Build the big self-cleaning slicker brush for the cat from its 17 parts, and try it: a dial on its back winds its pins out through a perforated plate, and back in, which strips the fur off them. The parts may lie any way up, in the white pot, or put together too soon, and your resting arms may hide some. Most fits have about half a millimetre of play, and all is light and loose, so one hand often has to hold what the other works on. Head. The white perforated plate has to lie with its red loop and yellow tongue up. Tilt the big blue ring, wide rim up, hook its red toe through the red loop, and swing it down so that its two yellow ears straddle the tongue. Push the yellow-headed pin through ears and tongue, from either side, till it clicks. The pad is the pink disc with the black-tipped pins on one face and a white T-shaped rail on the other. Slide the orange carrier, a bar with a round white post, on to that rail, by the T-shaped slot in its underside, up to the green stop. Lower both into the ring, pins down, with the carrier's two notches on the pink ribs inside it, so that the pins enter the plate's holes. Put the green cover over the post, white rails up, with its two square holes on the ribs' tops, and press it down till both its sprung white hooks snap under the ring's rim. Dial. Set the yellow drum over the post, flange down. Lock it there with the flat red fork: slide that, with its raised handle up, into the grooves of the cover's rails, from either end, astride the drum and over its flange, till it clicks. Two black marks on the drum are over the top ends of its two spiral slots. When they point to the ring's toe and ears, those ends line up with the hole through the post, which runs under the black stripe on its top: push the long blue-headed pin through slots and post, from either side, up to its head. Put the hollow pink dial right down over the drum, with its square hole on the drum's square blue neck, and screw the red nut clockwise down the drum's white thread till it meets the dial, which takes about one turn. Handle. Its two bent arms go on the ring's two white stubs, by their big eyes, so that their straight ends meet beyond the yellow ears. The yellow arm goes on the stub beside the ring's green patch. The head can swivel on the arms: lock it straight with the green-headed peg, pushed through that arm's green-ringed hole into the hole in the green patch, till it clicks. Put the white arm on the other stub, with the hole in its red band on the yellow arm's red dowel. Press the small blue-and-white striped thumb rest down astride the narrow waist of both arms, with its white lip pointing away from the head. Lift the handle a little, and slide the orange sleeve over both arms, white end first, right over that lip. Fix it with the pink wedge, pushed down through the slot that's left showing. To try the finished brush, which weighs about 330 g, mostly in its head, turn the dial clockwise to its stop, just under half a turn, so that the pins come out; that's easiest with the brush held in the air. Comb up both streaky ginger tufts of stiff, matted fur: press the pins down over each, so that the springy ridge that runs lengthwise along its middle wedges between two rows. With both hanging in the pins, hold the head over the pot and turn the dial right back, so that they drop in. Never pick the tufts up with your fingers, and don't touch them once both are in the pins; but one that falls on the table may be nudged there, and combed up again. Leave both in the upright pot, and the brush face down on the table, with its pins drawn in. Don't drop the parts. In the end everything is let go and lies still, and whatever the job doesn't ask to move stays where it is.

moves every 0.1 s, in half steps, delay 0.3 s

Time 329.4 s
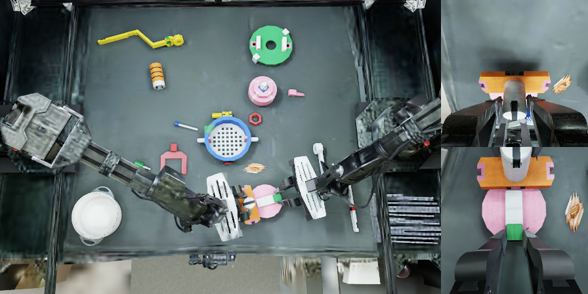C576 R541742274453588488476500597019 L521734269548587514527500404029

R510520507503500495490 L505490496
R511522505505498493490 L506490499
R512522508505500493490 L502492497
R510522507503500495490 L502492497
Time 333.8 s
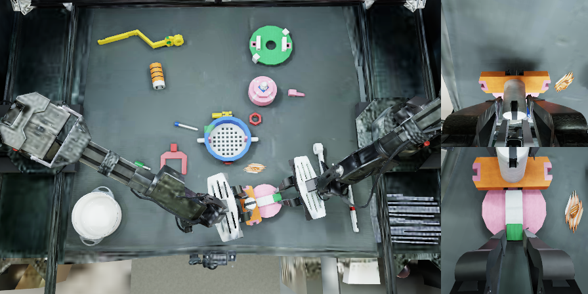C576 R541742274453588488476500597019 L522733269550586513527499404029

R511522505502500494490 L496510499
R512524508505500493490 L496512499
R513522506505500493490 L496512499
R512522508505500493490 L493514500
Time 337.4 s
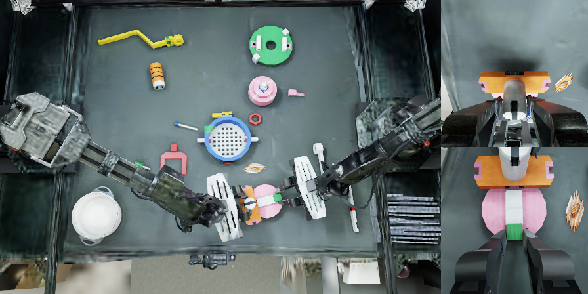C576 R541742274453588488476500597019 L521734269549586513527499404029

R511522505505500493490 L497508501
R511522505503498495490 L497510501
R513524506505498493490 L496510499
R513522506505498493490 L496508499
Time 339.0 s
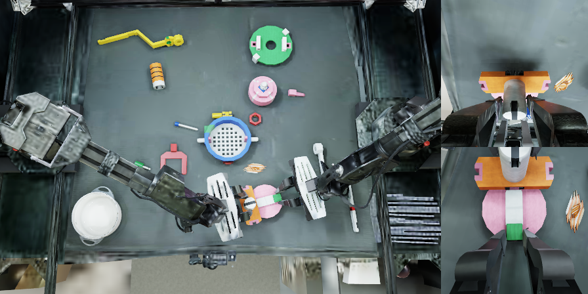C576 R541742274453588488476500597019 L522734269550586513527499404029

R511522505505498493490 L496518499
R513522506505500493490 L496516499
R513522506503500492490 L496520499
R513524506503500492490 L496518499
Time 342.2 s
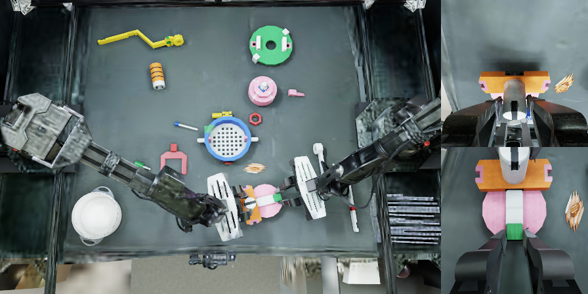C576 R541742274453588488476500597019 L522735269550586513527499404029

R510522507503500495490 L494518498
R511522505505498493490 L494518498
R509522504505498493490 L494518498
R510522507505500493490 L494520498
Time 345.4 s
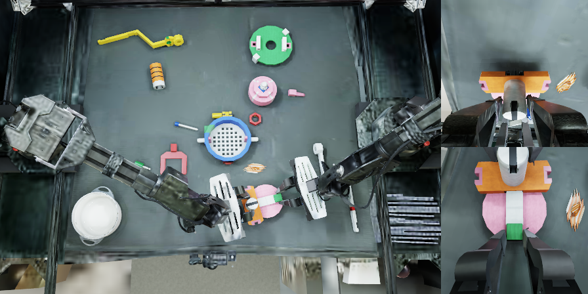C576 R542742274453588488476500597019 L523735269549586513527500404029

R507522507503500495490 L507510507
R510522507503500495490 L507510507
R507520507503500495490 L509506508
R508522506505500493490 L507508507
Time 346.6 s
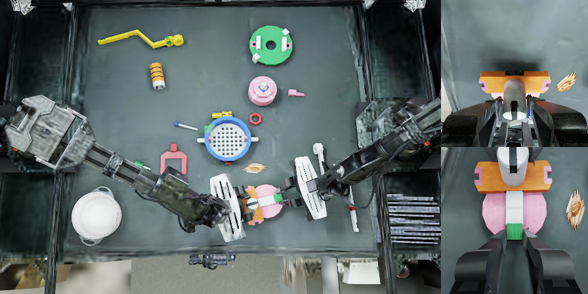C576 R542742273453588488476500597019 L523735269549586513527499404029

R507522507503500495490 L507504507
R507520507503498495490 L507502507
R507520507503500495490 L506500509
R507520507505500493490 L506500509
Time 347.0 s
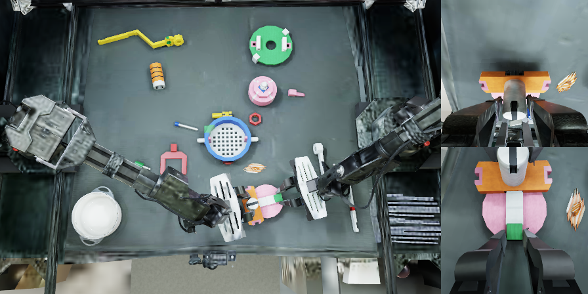C576 R542742273454588488476500597019 L523735269549586513527499404029

R507522507505498493490 L507496507
R507522507503500495490 L509498508
R507522507503500495490 L512498511
R507522507503500495490 L512498511
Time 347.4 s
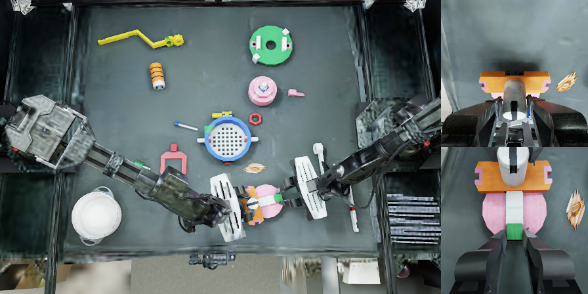C576 R542742274454588488475500597019 L523735269549586513527499404029

R509520508505500493490 L512498508
R508520506505500493490 L509498508
R508520506503500495490 L508496506
R508522506503500495490 L507496505
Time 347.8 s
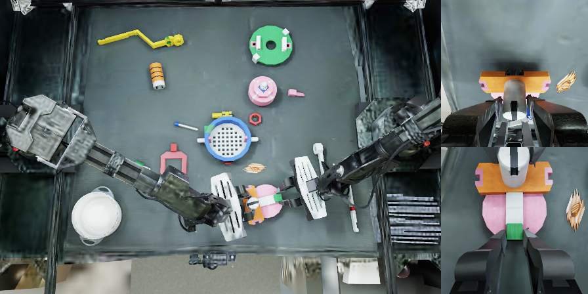C576 R542742274454588488475500597019 L524735269549586513527500404029

R508522506503500495490 L507498507
R510522507505500493490 L507498505
R508520506505498493490 L507498507
R508520506503500495490 L507498505
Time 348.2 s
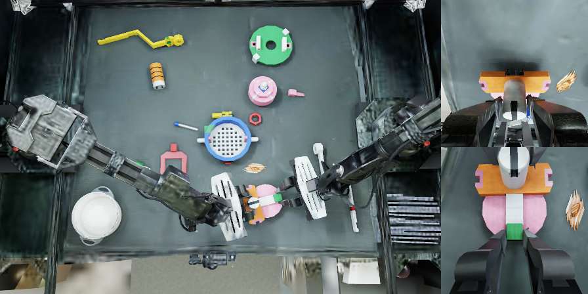C576 R541742274453588488476500597019 L524735269549586513527499404029

R509520504503500495490 L505498506
R508520506503500495490 L507498505
R510522507505498493490 L507498505
R510522507505498493490 L507498505
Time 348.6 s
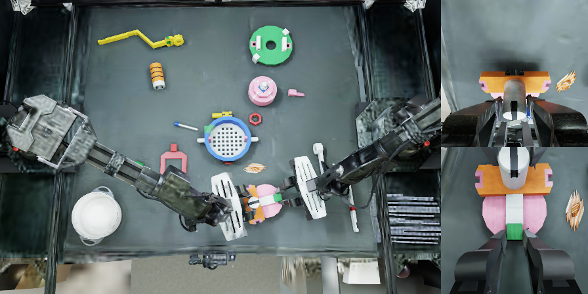C576 R541742274453588488476500597019 L524735269549586513527499404029

R510522507503500495490 L507498505
R508520506503500495490 L505498506
R510522507505500493490 L507498505
R509520504505498493490 L507498505
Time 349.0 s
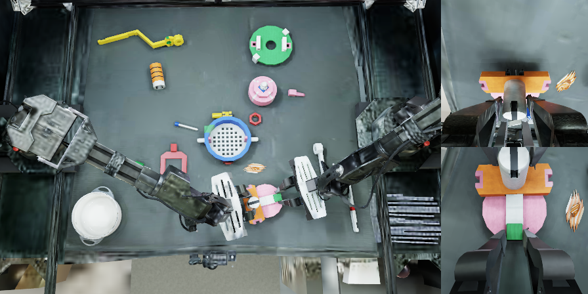C576 R541742274454588488476500597019 L524735269549586513527499404029

R511522505505500493490 L507498505
R509520504503500495490 L507498505
R508520506503500495490 L507498505
R508522506503500495490 L506496502
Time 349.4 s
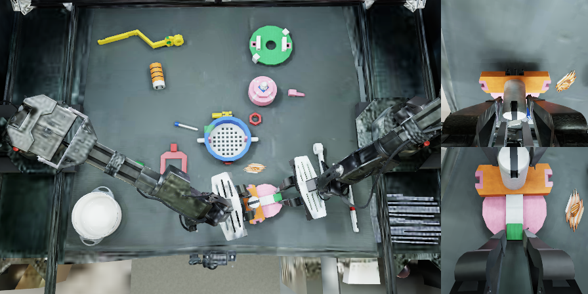C576 R541742274454588488476500597019 L524735270549586513527499404029

R509520504503498495490 L505500503
R511522505505498493490 L507498505
R511522505505498493490 L507496505
R509522504503500495490 L508498506
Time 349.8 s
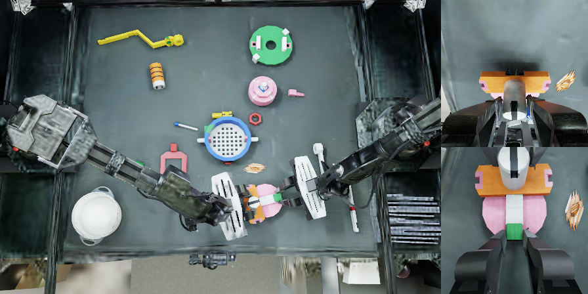C576 R541742274453588489476500597019 L524735270549586513527500404029

R511522505503500495490 L511494505500502500490
R510522507505498493490 L515490503498504499490
R510522507505498493490 L515492506
R511522505505500493490 L520492506
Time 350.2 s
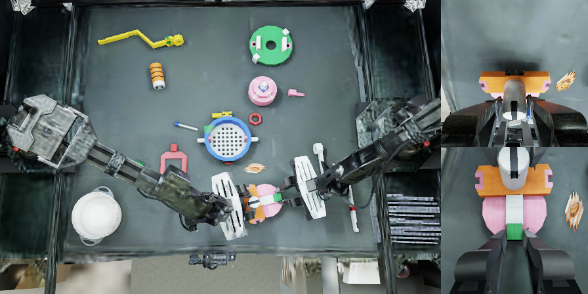C576 R541742274453588488476500597019 L524735270549586513527500404029

R509522504503500495490 L523492509
R508520506503500495490 L523492506
R510522507505500493490 L522494508
R512522508505500493490 L524492507
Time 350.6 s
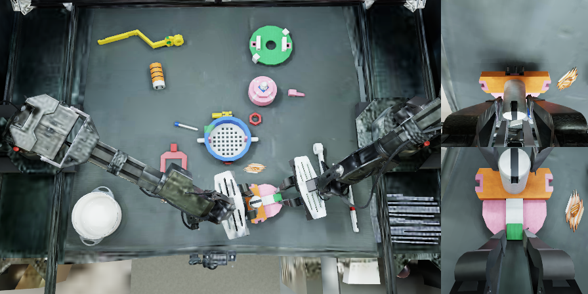C576 R541742274453588488476500597019 L526735270549587512526499403029

R511522505505498493490 L524492507
R509522504503498495490 L524492507
R509520504503500495490 L523492509
R510520507503500495490 L522494508
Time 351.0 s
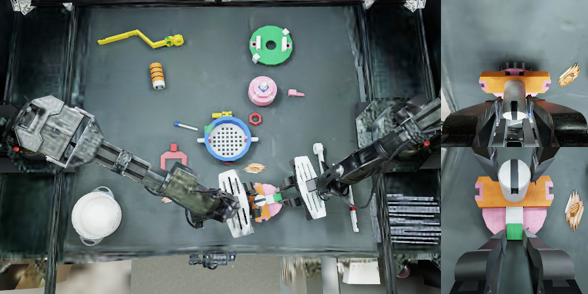C576 R541742274453588488476500597019 L529735271549587512526499403029

R511522505505500493490 L521492505
R511522505503500492490 L518494505
R510522507503500492490 L518492505
R508520506503500495490 L518492505
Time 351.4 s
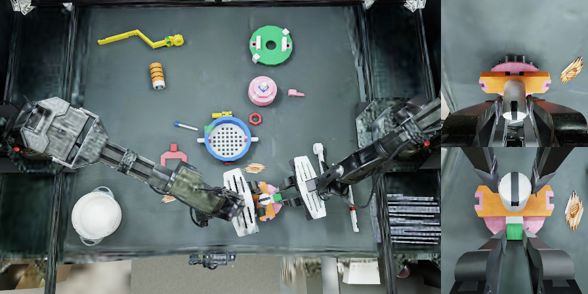C576 R541742274453588488476500597019 L531735272549586512526499403029

R511522505503500495490 L517492507
R510522507505500493490 L513492506
R510522507505498493490 L509492504
R508522506503500495490 L508494506
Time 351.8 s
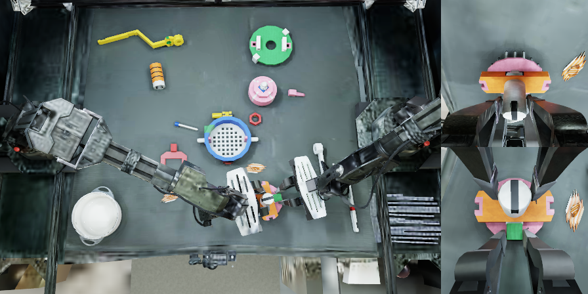C576 R541742274453588488476500597019 L533735272549587512526499403029

R509520504 L509492504
R509522504503498495490 L509492504
R509522504505500493490 L508492506
R510522507505500493490 L508492506
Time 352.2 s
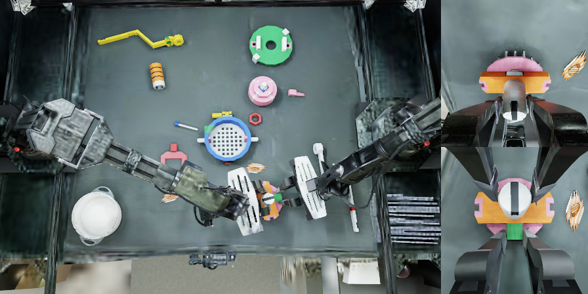C576 R541742274453588488476500597019 L533735272548587512526499403029

R510522507505500493490 L508492506
R508520506503500495490 L508492503
R509522504503498495490 L508492506
R511522505503500495490 L513492506
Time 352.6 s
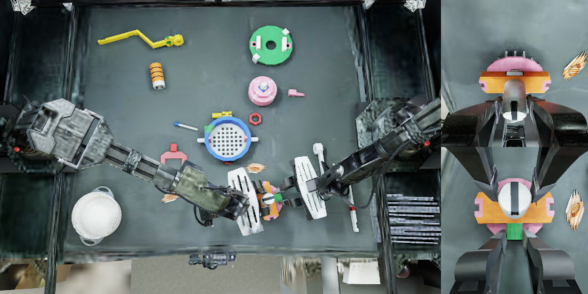C576 R542742274453588488476500597019 L533735272548587512526499403029

R509520504503500495490 L517490504
R509520504505498493490 L515492506
R508520506505500493490 L514492507
R507520507503500495490 L513490506
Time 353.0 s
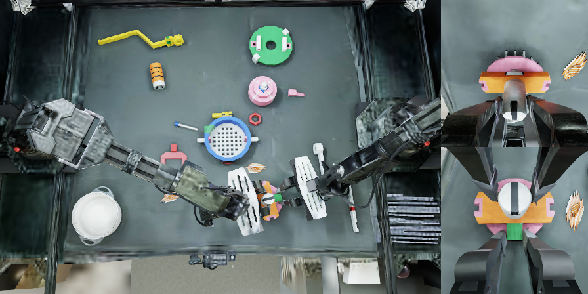C576 R542742273453588488476500597019 L533735272548587512526499403029

R507522507503500495490 L512492508
R505518506 L512490508
R506520509505500493490 L512492508
R507520507503500495490 L512492508
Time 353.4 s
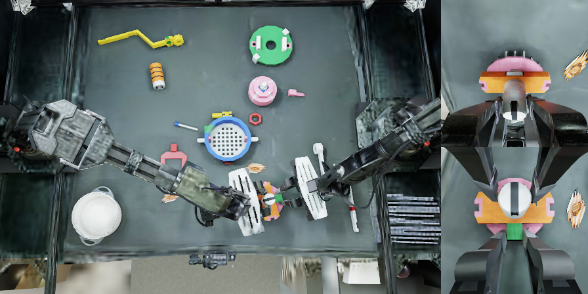C576 R542742273454588488475500597019 L534735272548587512525499403029

R506520509503500495490 L512492508
R507520507503500495490 L513490506
R506522509505500493490 L512492508
R506520509503500495490 L512492511
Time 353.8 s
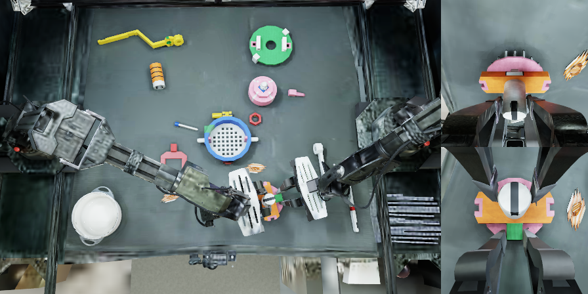C576 R542742273454588488475500597019 L534735271548587512525499403029

R506520509503500495490 L512492508
R506520509503500495490 L512490508
R505520506503500495490 L513492509
R505520506503500495490 L507494507
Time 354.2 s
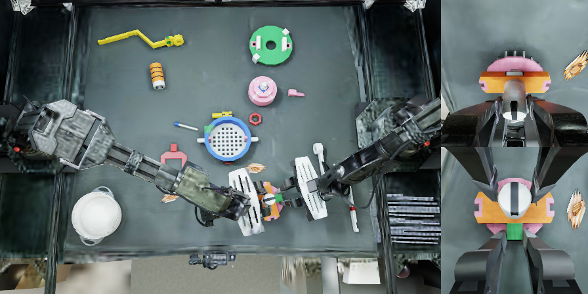C576 R542742273454588488475500597019 L534735271548587512525499403029

R506520509505502493490 L505494503
R504520508503500495490 L502496501500500500490
R505518506 L498498499
R507520507503500495490 L499498497
R506520509503500495490
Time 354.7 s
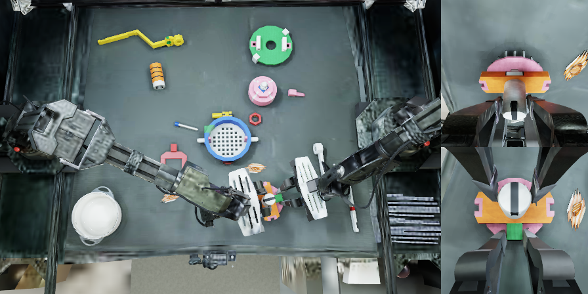C576 R542742273454588488475500597019 L534735271548587512525499403029

R507520507503500495490
R507520507503500495490
R505520506503500495490
R505518506503500495490
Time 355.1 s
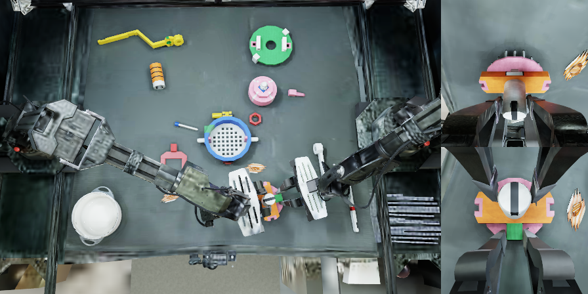C576 R542742273454588488475500597019 L534735271548587512525499403029

R506520509505500493490
R506520509505502493490
R505520506503502495490 L501496498
R507520507
R507520507503500495490
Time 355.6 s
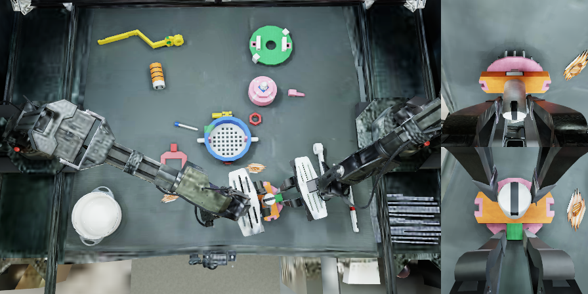C576 R542742273454588488475500597019 L534735271548587512525499403029

R507520507503500495490
R507520507503500495490
R509522508503500495490
R511522505503500495490
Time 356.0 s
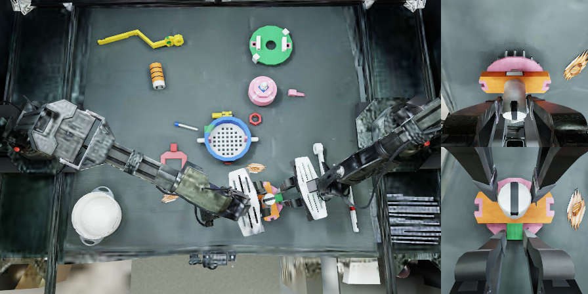C576 R542742273454588488475500597019 L534735271548587512525500403029

R511524505503500495490
R510524507505500493490
R510524507505500493490
R511524505505500493490
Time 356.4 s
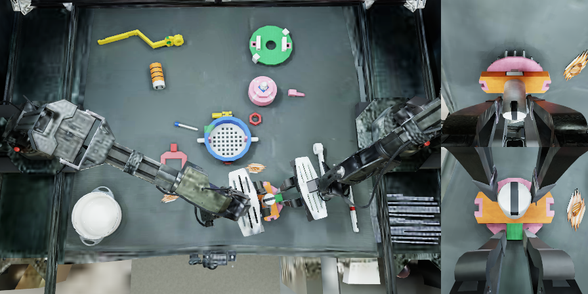C576 R542742273453588488475500597019 L534735271548587512525500403029

R511522505503500492490
R511522505503500492490
R510524507503500495490
R510524507505500493490
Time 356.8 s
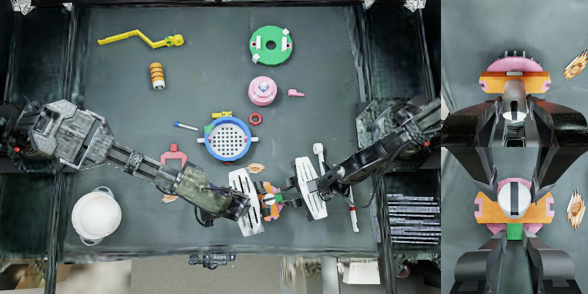C576 R542742273453588488475500597019 L534735271548587512525500403029

R510524507505500493490
R510524507505500493490
R510522507505500493490
R511524505505500493490
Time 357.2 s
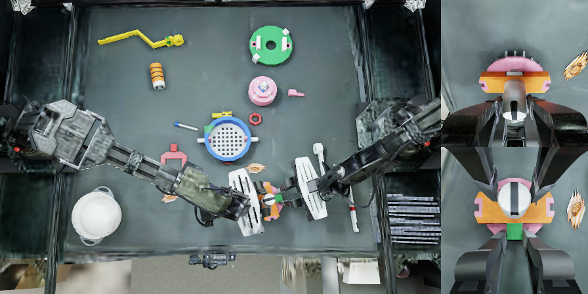C576 R542742273453588488475500597019 L534735271548587512525500403029

R510522507503500495490
R510524507505500493490
R510524507505500493490
R511522505505500493490
